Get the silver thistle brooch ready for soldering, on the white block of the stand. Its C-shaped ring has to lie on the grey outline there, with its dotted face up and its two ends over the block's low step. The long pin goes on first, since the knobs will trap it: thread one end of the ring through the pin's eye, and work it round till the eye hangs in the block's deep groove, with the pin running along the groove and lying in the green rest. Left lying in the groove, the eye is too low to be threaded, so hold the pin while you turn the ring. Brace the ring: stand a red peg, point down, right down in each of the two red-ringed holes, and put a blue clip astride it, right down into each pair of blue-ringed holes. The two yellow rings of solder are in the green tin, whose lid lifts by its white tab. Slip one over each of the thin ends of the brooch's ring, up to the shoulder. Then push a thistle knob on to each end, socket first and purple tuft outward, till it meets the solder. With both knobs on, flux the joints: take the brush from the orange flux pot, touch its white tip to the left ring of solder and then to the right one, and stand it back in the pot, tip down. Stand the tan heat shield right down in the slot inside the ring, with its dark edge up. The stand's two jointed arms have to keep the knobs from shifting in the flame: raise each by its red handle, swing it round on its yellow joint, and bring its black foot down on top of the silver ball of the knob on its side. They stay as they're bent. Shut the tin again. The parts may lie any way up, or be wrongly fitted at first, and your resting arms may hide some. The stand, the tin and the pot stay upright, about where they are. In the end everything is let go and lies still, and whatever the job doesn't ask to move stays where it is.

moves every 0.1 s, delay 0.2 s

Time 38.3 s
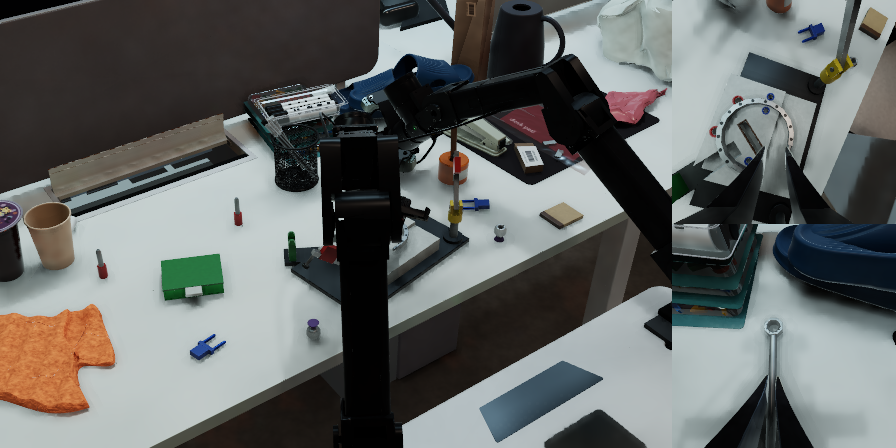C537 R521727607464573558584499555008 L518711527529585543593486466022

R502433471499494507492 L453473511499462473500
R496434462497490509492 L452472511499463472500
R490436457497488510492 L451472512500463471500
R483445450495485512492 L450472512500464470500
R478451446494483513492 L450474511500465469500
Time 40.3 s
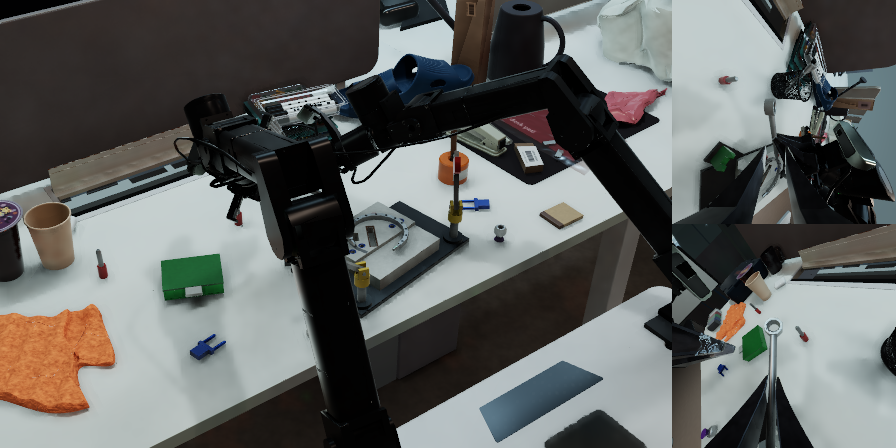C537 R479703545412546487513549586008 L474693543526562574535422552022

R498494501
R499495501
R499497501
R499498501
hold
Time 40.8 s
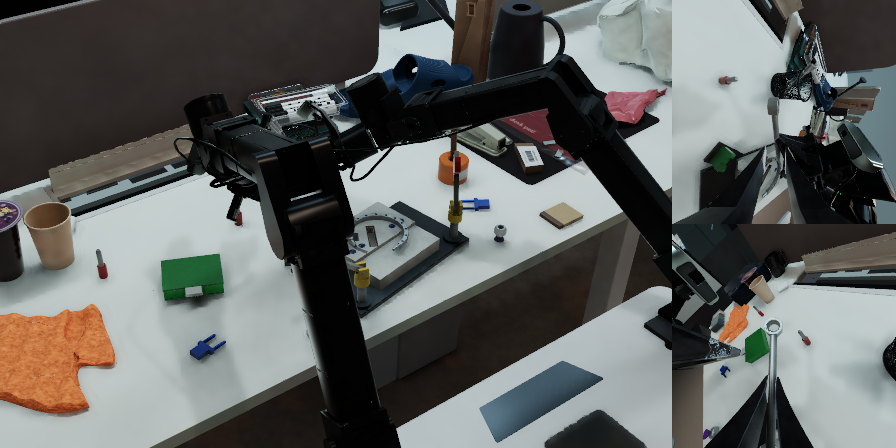C537 R478701545411544486511549587008 L474693543526562574535422552022

hold
hold
L503505507
L505511514500500499500
L506517519
L507521518498500498500
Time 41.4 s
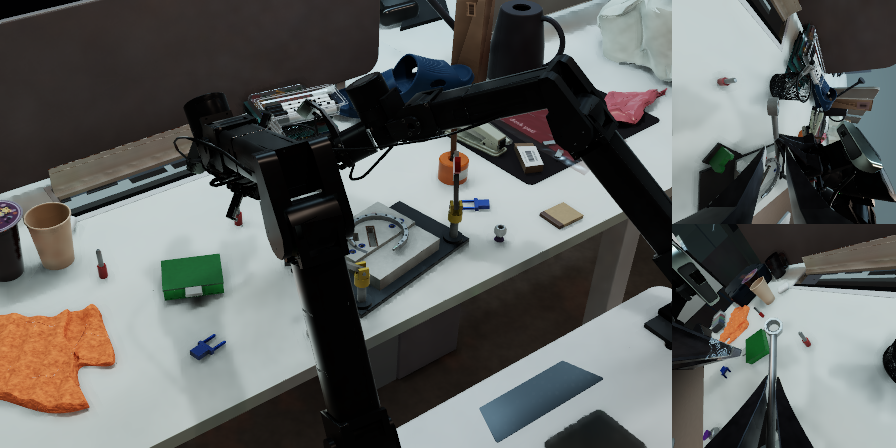C537 R478701545411544486510549587008 L474693545526561575535422551022

L505517516
L504515514
L503511508
L501507504
L500505501
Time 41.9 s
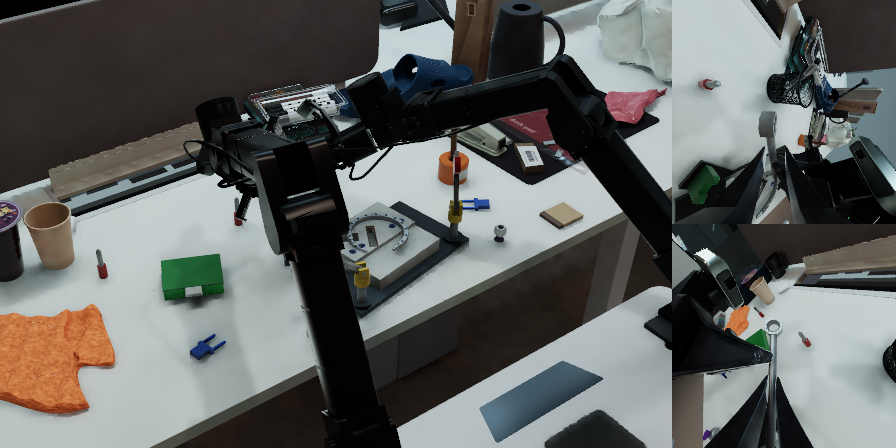C537 R478701545411544486510549587008 L476699551527561574534422552022

L500505501
L500506500
L500506500
L500505500
L501504500
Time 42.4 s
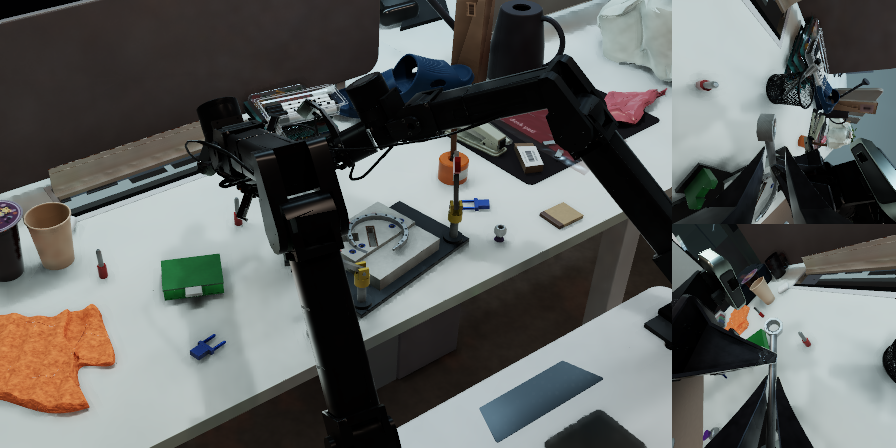C537 R478701545411544486510549587008 L476699552527561575534422552022

L501502500
hold
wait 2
L500501500500500500478
L500501500500500500478
L500500500500500500490
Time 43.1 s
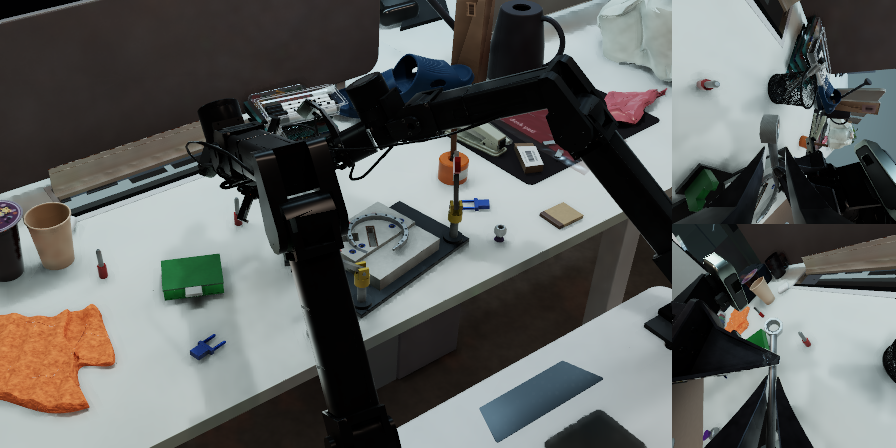C537 R478701545411544486510549587008 L476700552527561574534422552010

L500500500500500500492
L500500500500500500492
L500500500500500500492
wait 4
R500500500500500500514
R500500500500500500512
R500500500500500500510
hold
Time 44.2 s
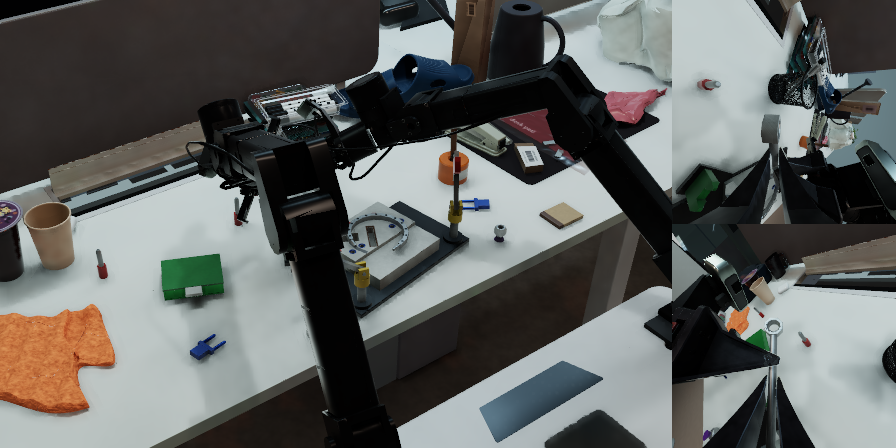C537 R478701545411544486510549587018 L476700552527562574534422552008

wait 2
R514495501501500499500
R527489503
R544488496511496492500 L498495494
R554491489521492486500 L497491488
R565500481529485478500 L500489487499507510492
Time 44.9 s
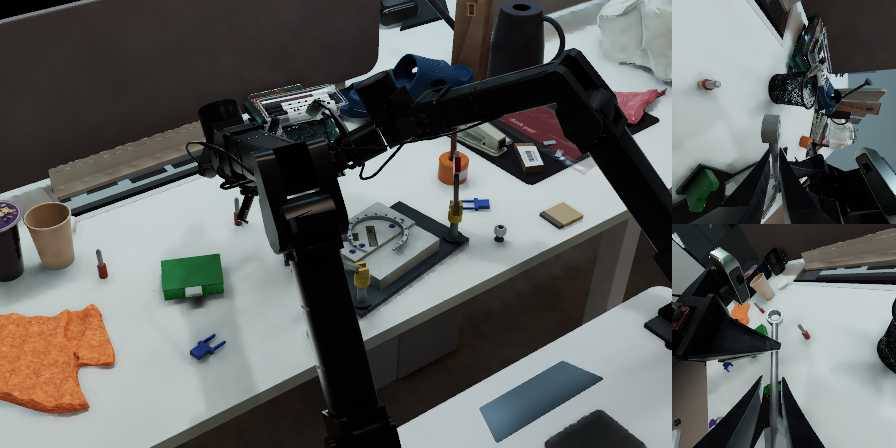C537 R487699545413547486511546588019 L476701551527562574534422553008

R570507477531480473500 L503489490498513520492
R574510476530475471500 L507494490495521531492
R576510475529471470500 L510496488494527536493
R576510475525467469500 L509499487492531537493
R575509475522464469500 L508504486490532537493
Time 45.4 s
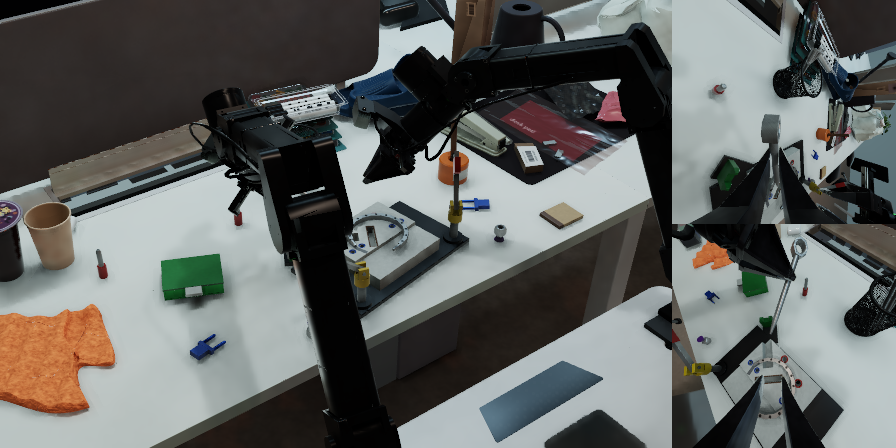C537 R518698536440579491489503599019 L478698547520573565567441545008

R572508477517462470500 L508508486489533535492
R570505478514461471500 L509508486488534534492
R557504482509467476500 L507507486487536532492
R546502486506474481500 L507507486486537531492
R528502492503485489500 L507509485485538529492
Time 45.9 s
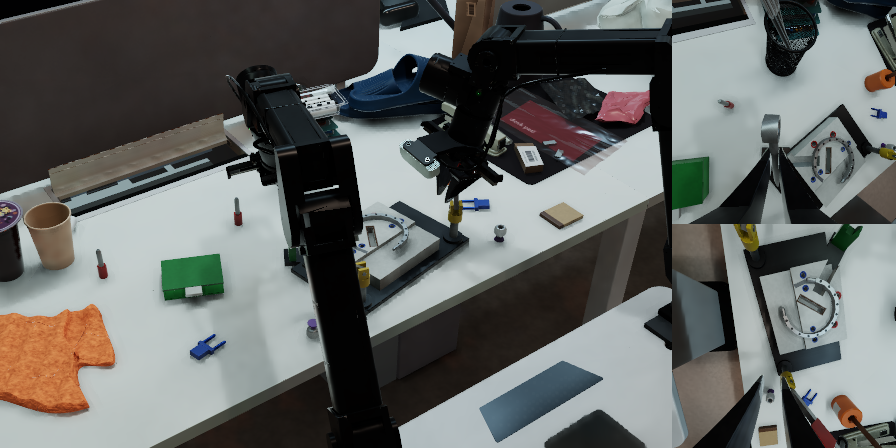C537 R548699527482598493436494577019 L483700541505589546600492505008

R515502496501493494500 L507509485484538528492
R508502499500498497500 L506509486483539526492
R507501499500499497500 L505509486482539525493
R507502499500499497500 L505510485481539523493
R507501498500499497500 L506510485480540522493
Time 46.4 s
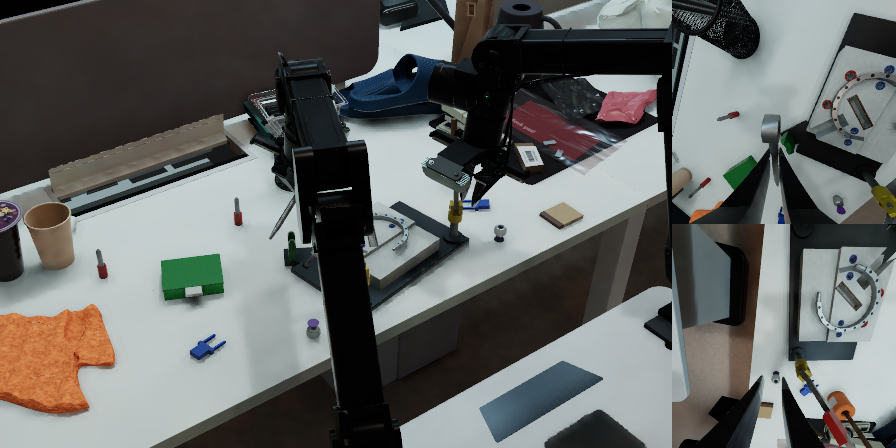C537 R553699525490599494427497568019 L486704536487596526580525446008

R505501498 L506510486479540521492
R503500499 L505511487478540521493
L504511488479535518493
L503511489481530515493
L500516492488519509493
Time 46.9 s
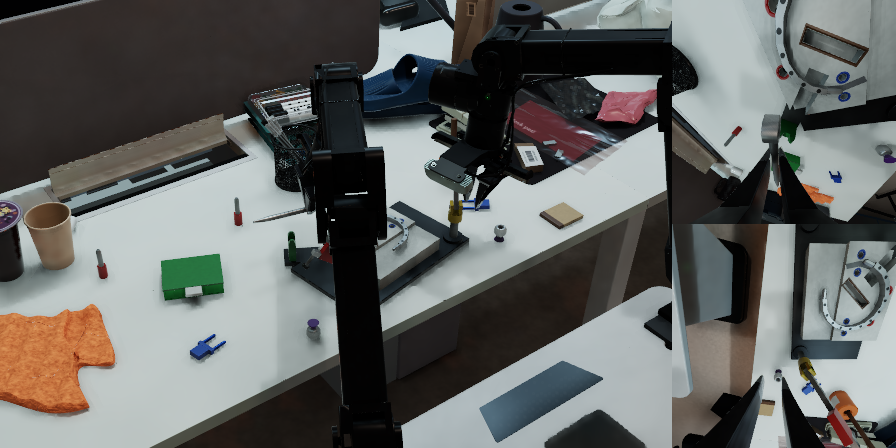C537 R555699525492600494426499568019 L489710531469594511526519405008

L498523494493510505493
L497514497498503502492
L497499500
L497492500
L497494498
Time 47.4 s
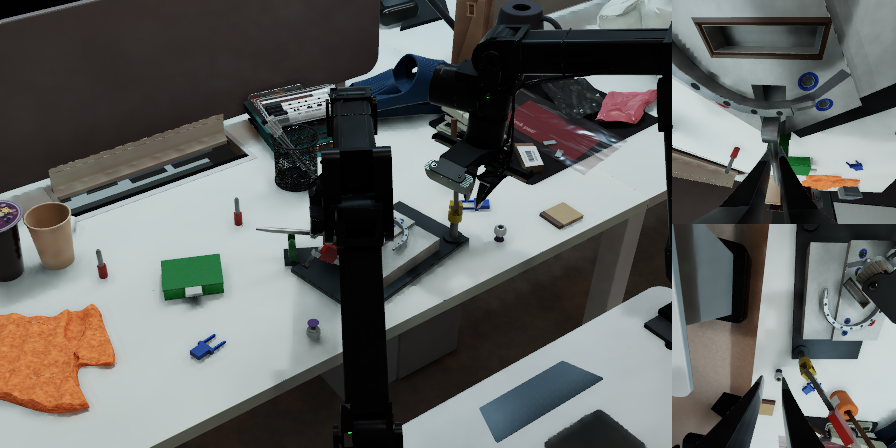C537 R555699525492600494426499568019 L489718529464593506508510401008

L497495497
L497495497
L498496497
L499498498
hold
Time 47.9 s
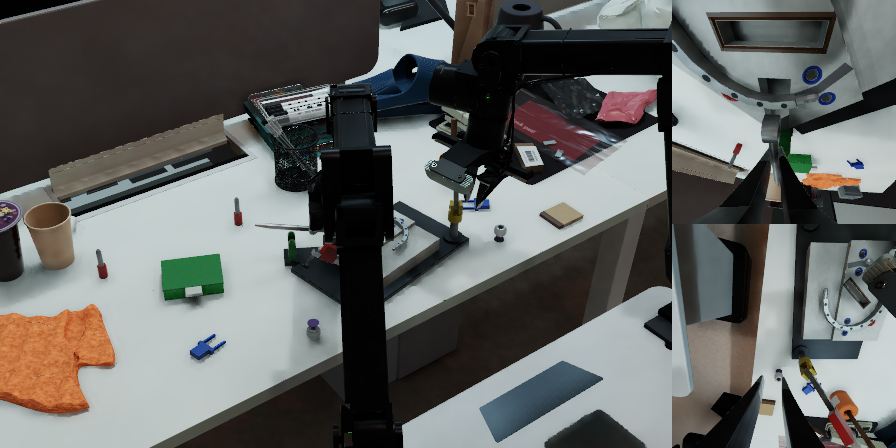C537 R555699525493600494426499568019 L489717529463593507508510401008

hold
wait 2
L499506500499500500492
L499513500498500501492
L499518500
L499522500497499501492
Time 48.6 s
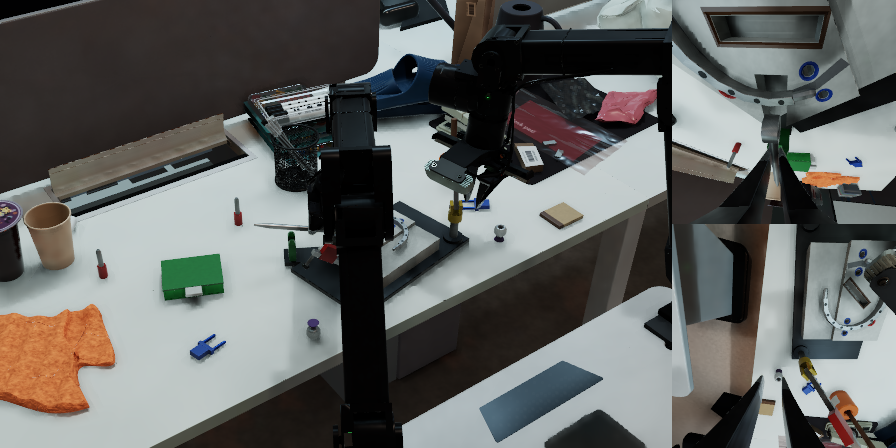C537 R555699525493600494426499568019 L488717529462592506508510401008

L500516501
L500510501
L500504501
L500504501
L500504500
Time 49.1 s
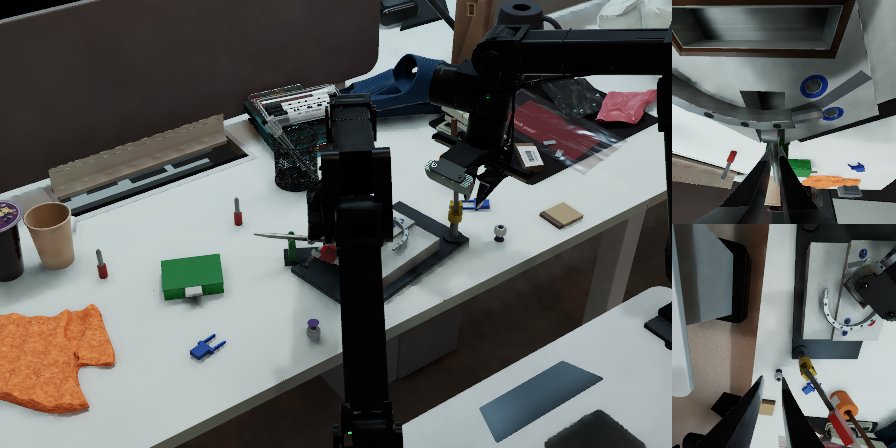C537 R555699525493600494426499568019 L488721529462592504508508401008

L500505500
L500504500
L500503500
hold
hold
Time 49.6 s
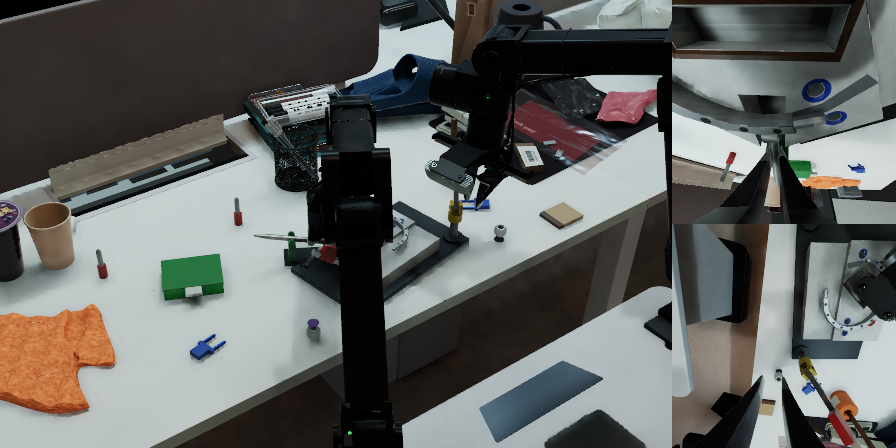C537 R555699525493600494426499568019 L488722529462592503508507401008

L500500500500500500516
L500500500500500500516
L500500499500500500513
L501500500
L500500500
hold
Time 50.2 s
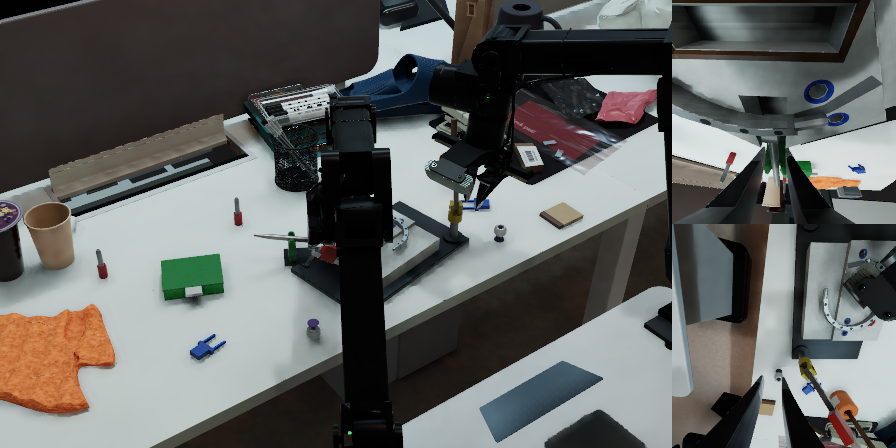C537 R555699525493600494426499568019 L488722529462592503509507401023

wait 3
L502486499
L504472499501499499500
L501474497507487496500
L498484495511476492500
L495491496517466488500
L492492498521460486500
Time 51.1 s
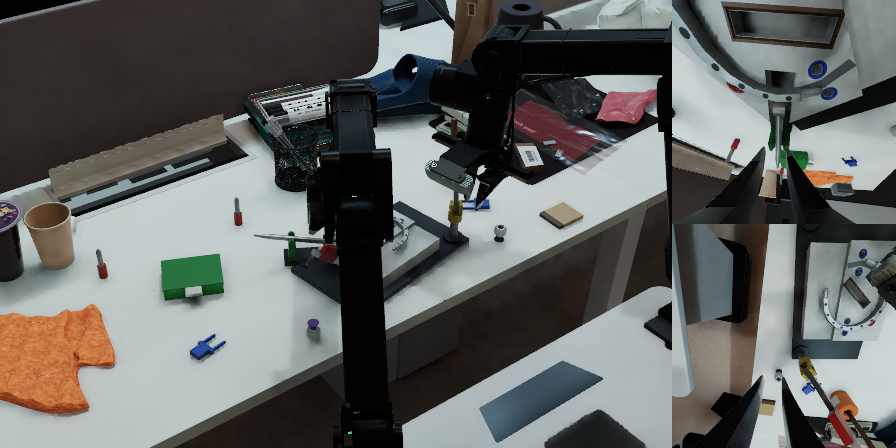C537 R555699525493600494426499568019 L488714529464593505522514403023

L493493501522458484500
L494495502522458484500
L494496502521458483500
L494496503521458482500
R489506499 L494496504521458480500
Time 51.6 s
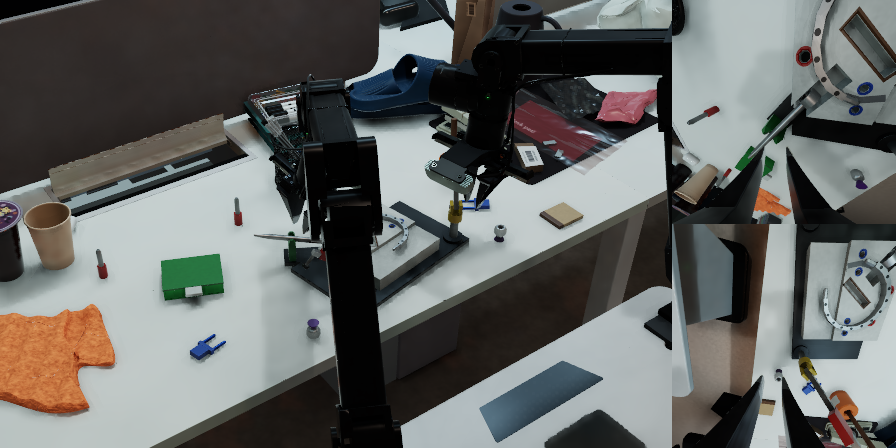C537 R555699525493600494426499568019 L485713527478596515578527443023

R477512498 L493496504520458480500
R461521497499501500500 L493495504519458479500
R451525498 L492495504518458478500
R447526498 L492496504518459476500
R449526497 L492497504518460475500
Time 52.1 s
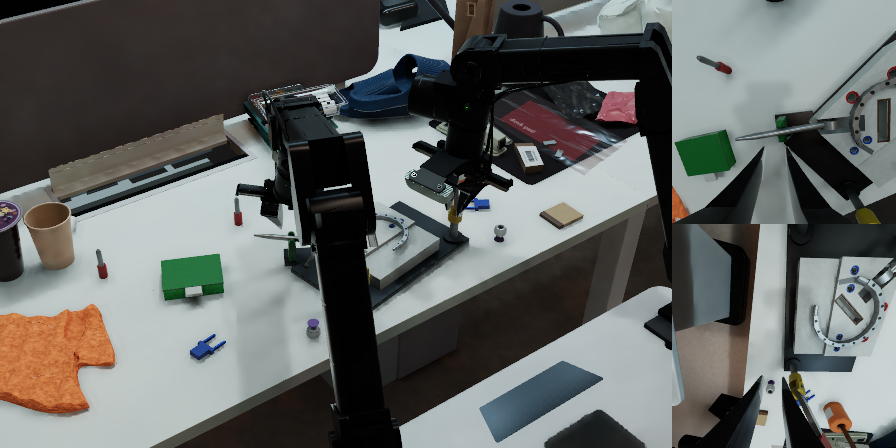C537 R542706524493600493426499567019 L481712527491594531599507510023

R461521497 L492496504518461474500
R472516498500503500500 L492495505517461473500
R486508500 L491496505517462471500
R496504501 L491497504516463470500
L491498504515465469500
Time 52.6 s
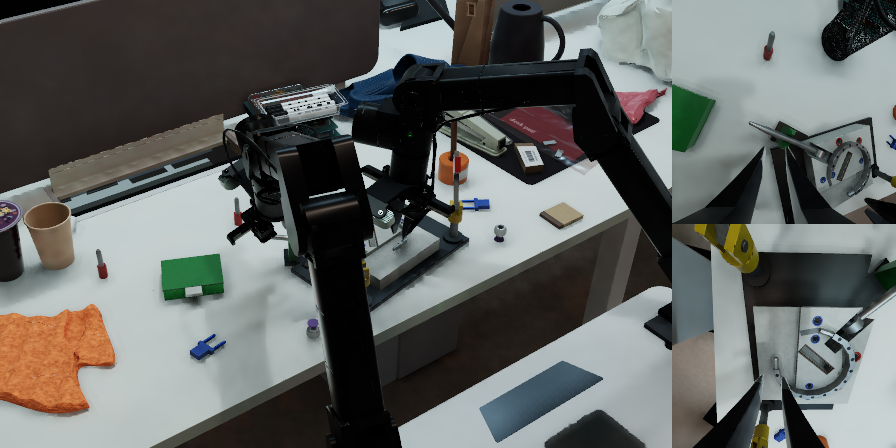C537 R525714523492599493427499568019 L477712527501586550569463562023

L491498505515467469500
L493500505513474474500
L495501505511480480500
L498497505507490489500
L500494505505496495500
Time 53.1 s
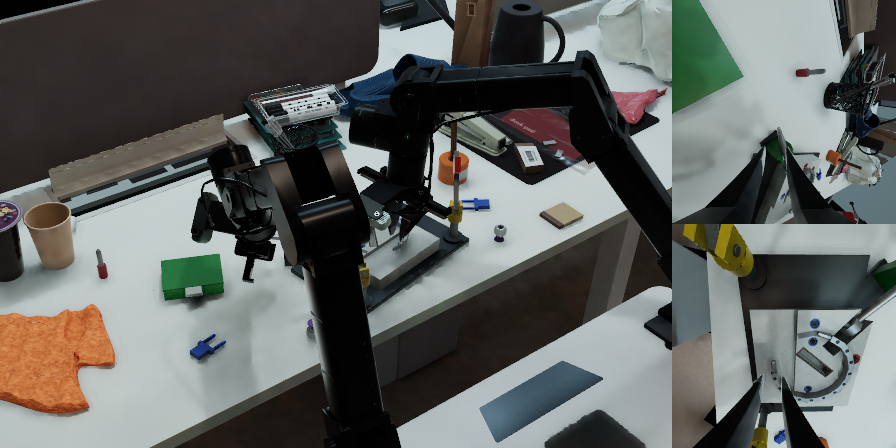C537 R525714523492599493427499568019 L472715526506575566512434574023

L500494505503500499500
L500495504
L500496503
L501496503
L500497502
